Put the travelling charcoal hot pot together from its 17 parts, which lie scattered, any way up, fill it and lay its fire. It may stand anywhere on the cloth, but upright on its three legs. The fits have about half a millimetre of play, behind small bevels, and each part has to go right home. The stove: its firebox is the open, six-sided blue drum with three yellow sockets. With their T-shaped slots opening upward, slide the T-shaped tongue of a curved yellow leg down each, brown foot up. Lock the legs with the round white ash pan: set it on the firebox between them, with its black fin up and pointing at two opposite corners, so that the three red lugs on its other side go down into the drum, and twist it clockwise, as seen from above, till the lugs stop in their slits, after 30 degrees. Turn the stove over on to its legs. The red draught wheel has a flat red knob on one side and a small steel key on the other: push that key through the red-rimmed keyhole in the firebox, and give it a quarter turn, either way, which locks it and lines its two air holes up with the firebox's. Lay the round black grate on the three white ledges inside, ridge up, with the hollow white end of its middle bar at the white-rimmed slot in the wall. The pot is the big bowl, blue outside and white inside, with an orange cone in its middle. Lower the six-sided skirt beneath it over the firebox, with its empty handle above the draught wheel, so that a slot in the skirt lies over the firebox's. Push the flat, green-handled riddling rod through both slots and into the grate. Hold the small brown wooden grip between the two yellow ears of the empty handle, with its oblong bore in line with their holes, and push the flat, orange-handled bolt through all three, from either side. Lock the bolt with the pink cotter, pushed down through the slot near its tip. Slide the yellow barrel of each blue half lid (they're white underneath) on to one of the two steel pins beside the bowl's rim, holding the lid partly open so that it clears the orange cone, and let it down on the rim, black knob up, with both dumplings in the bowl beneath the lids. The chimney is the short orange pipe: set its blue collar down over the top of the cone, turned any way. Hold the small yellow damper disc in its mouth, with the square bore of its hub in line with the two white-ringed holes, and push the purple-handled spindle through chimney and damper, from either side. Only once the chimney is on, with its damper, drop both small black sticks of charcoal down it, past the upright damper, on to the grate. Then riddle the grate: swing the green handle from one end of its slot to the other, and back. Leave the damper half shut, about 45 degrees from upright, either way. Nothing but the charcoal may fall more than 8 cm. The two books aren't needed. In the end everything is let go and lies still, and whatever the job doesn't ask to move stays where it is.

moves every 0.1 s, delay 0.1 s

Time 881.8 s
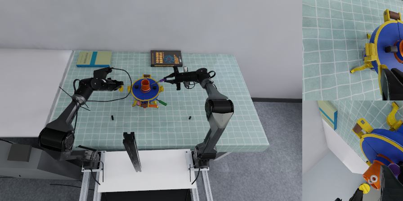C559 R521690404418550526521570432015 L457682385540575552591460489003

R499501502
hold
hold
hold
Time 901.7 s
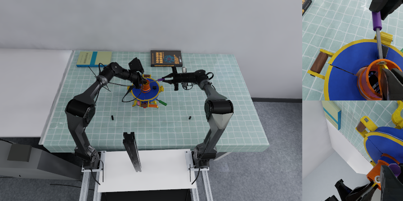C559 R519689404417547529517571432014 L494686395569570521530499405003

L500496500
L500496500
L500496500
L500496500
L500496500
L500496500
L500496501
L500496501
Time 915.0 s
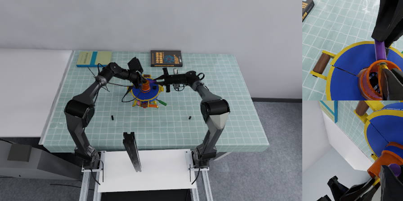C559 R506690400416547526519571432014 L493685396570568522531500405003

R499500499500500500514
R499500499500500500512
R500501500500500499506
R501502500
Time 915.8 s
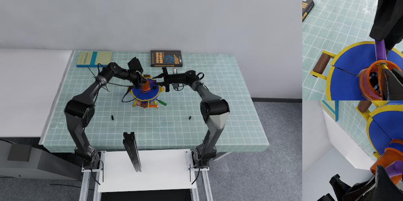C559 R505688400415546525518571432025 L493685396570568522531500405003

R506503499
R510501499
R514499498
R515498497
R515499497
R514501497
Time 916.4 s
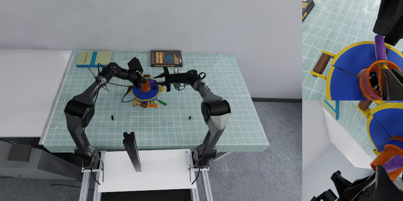C559 R506686399414545525518571432025 L493685396570568522531500405003

R513503497
R513504497
R514504496
R512504497
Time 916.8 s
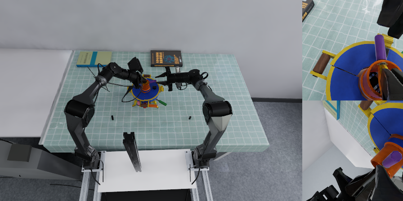C559 R509685399414545525518572433025 L493685396570568522531500405003

R510505497
R507506498
R506507498
R506507499
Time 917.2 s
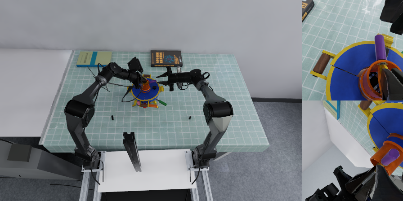C559 R510684398414545525518572432025 L493685396570568522531500405003

R506507499
R506507499
R506507499
R506507499
R505506499
R504504500
R502502500
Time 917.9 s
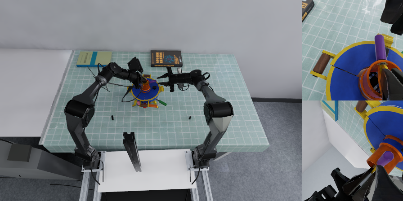C559 R511686398415547525519570432025 L493685396570568522531500405003

hold
hold
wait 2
L500500500500500500514
L500500499500500500507
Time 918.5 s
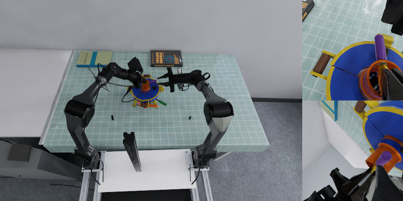C559 R511686397415547525519571432025 L493685396570568522531500405006

hold
hold
hold
hold
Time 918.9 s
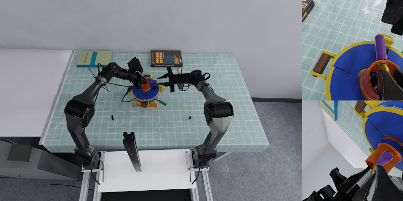C559 R511686397415547525519571432025 L493685396570568522531500405011

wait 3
L498497499
L495494499
L490489497
L486486494
L487487494
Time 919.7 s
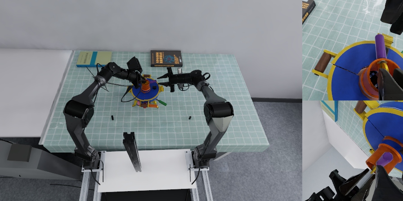C559 R511686398415547525519571432025 L492684396570567523532500405011

L489489494
L494494495
L497496497
L499498497
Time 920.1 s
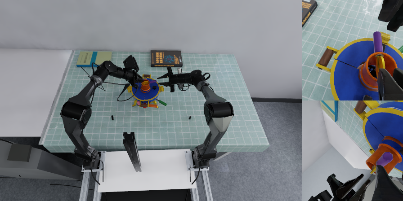C559 R511686398415547525519571432025 L488681395570567523532500405011

L499498498
L499498498
L499498498
L499498498
L500498498
L500498498
L500498498
L499498499
L499498499
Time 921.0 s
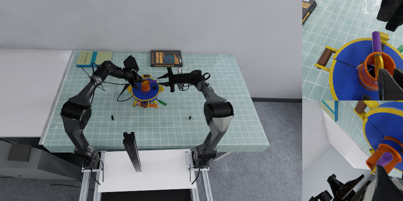C559 R511686398415547525519571432025 L488681394570567523531499405011

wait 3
R500499493500499499500
R500499486500498497500
R503499474500496493500
R505499464499495490500
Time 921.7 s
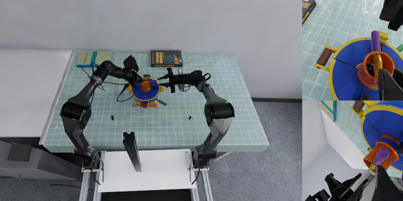C559 R512686395416549525521571433025 L488681394570568522531499405010

R505500467498496491500
R506502464498495490500
R509504460498495488500
R511505457498494487500
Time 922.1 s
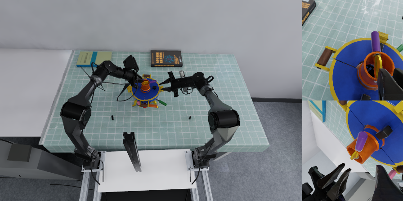C559 R515685385422558522532568434025 L488680394570568522531500405010

R513506456498495486500
R516508457498496486500
R518509458498497486500
R521510460499497485500
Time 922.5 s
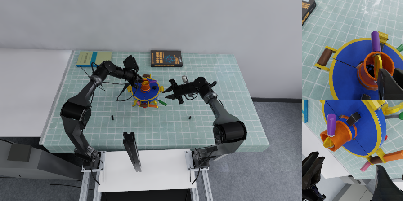C559 R521686372431570520545563436025 L488680394570568522531500405010

R523511461499498485500
R524511462499499485500
R526512464499500485500
R528513466500500484500
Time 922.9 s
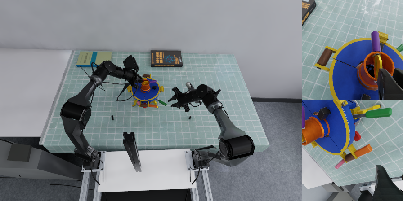C559 R529689359443580520556555438025 L488680394570568522531500405010

R529513468501501485500
R531516472501502484500
R533519476501503483500
R528517481500503485500
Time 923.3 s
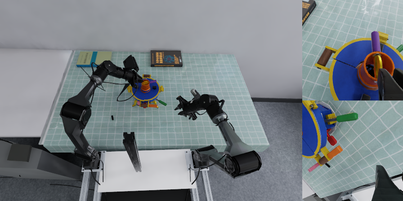C559 R538692349458588523564546439025 L488680394570568522531500405010

R528522488500503484500
R529528493500504482500
R523524497500503485500
R523524504502502484500
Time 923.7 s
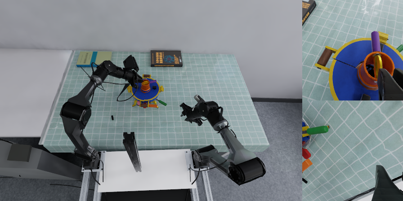C559 R548700344476594524570534437025 L488680394570568522531500405010

R524527508504501482500
R517521507503501487500
R517522508504499486500
R518525510504497483500
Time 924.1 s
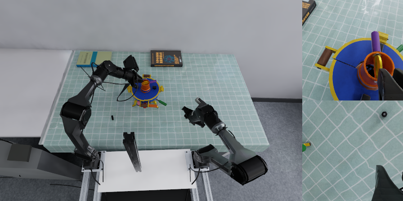C559 R555707345492596528574524438025 L488680394570568522531500405010

R513520508503497487500
R512519509505495487500
R511519509506493487500
R508516508505494489500
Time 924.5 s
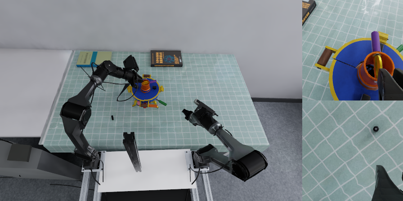C559 R560713347506594532580515442025 L488680394570568522531500405010

R505515507505493489500
R503514507505492490500
R502514506505491491500
R501510505503494494500
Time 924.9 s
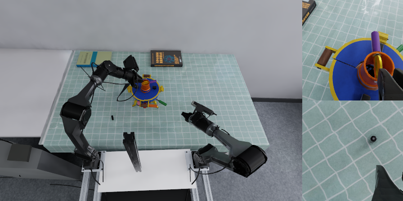C559 R563718349514591539586508450025 L488680394570568522531500405010

R499509504502494495500
R498509503502493495500
R498511502502492495500
R498510502502493495500
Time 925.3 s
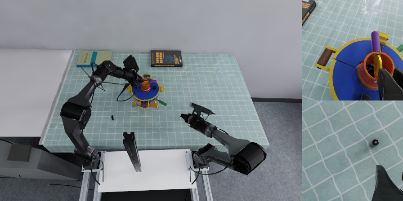C559 R563721351516589543590504457025 L488680394570568522531500405010

R497509501502494496500
R497508501501494496500
R497506501501496498500
R498504501
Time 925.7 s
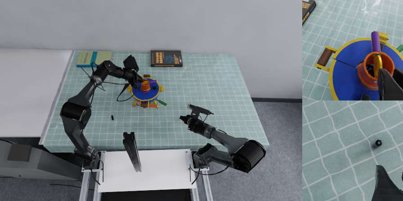C559 R563723351517587547593502464025 L488680394570568522531500405010

R498503500
R499503500
R499503499
R499503499
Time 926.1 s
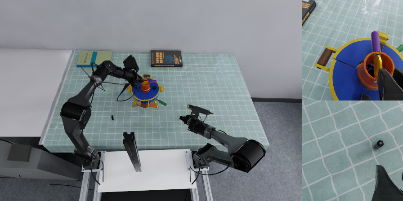C559 R562723351516586548594502465025 L488680394570568522531500405010

R499503499
R500503500
R500503500
R500503500
R499503500
R500503500
R500503499
R502503499498502499500
R503504499497505500500
R506504499496510502500
R507504499495515505500
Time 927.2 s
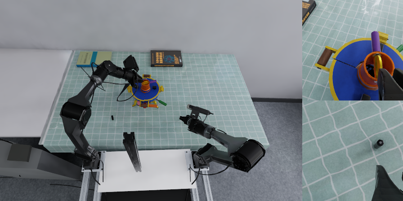C559 R563723351517587547593502463025 L488680394570568522531500405010

R507504499494520507500
R508505498494522508500
R508505498493523508500
R509505497493524508500
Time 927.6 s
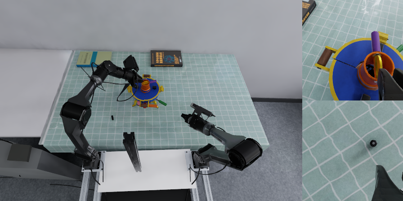C559 R565725351517591539584507446025 L488680394570568522531500405010

R508504497493524508500
R507504496493524508500
R506504497493524509500
R505504497493524509500
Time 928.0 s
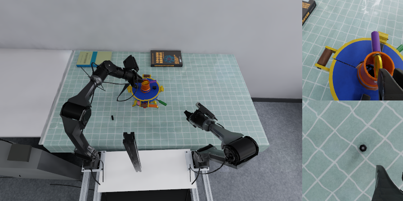C559 R567725350517594529568511427025 L488680394570568522531500405010

R503504497493524510500
R502504498493524510500
R502503499494524510500
R501503499494523510500
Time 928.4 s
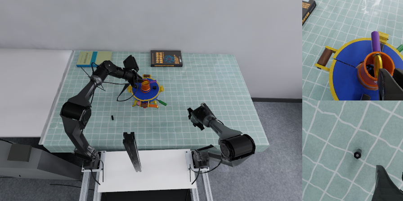C559 R568726350512597521546513412025 L488680394570568522531500405010

R501502500494523510500
R500502500494523511500
R499502502494523511500
R499502502494523512500
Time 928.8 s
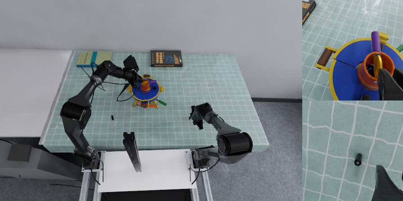C559 R569726351505599515522514403025 L488680394570568522531500405010

R498501504494523512500
R498500505495523512500
R498499506495523513500
R498498507495523513500
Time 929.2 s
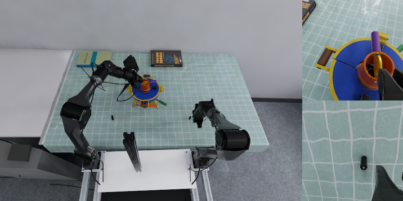C559 R569726353496599512496512401025 L488680394570568522531500405010

R498498508495522513500
R498498508496520512500
R497499506496516510500
R497499505497514509500
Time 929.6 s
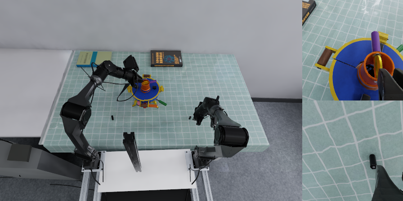C559 R569725356486598513473508404025 L488680394570568522531500405010

R498499505497513509500
R499499506497513508500
R498499505497511507500
R498499504497509506500
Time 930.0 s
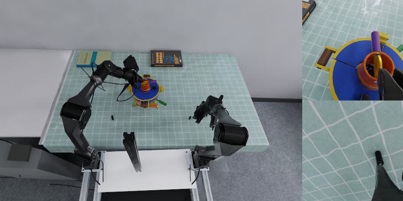C559 R570724358480597515460506408025 L488680394570568522531500405010

R498500502497506505500
R497501500497504504500
R497502499497502503500
R497502499497501502500
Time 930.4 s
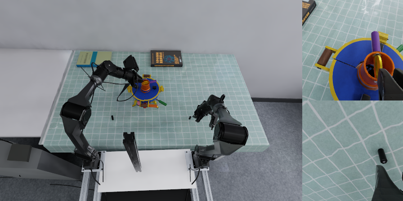C559 R570723359478596516455504411025 L488680394570568522531500405010

R497502499497501502500
R497502499497501502500
R497501499497501502500
R497501499497501502500
R497502499497501502500
R497502499497501502500
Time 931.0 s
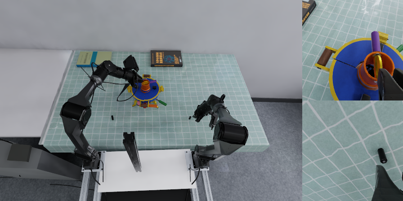C559 R570723359477596515455504411025 L488680394570568522531500405010

R497502499497501502500
R497501499497501502500
R497501499497501502500
R499500500499499501500 L500499494499499502516
R501498501500498500500 L500498487498499503516
R506493503503493498500 L500497473495496506509
R510488505506489496500 L500499461492494509500
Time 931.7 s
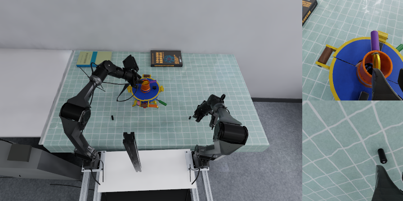C559 R570723360478596516456504410025 L488679392568569524533500406025

R508488504505491496500 L500502467493494508500
R510486504507488494500 L506508470494492509500
R513483504508486492500 L512514470494490510500
R515481504509484491500 L524518475496489509500
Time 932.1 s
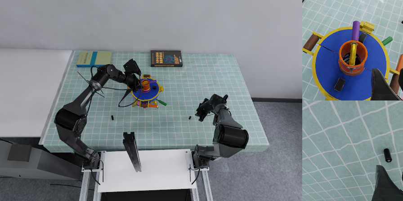C559 R574719361481596521467514407025 L488678381559577523539497408026

R515481504508484490500 L531518483499489507500
R513484502506487492500 L531517491501491505500
R512485501505488492500 L534515492502493503500
R512485501505488492500 L538517491503495502500
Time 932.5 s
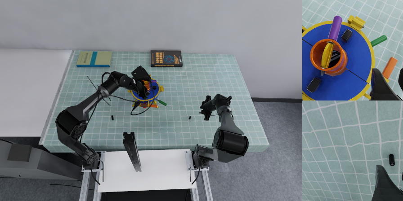C559 R578713363487595529484527405025 L497682374550582528548500413026

R512485501505488491500 L540517489504496501500
R513484501505488490500 L542514487505497500500
R513483500505488490500 L542512486505497498500
R513483500505488490500 L541511486505498498500
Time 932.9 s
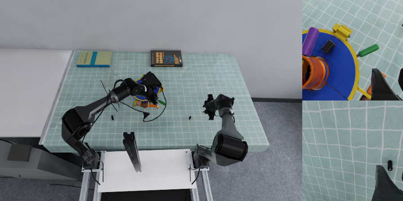C559 R582709363492594533500533406025 L510686369548582533552504415026

R513483500505487489500 L542514489505499497500
R513482499505487489500 L543518491504500496500
R512483499504488489500 L540518493504500496500
R512483499504489489500 L539522496503501496500
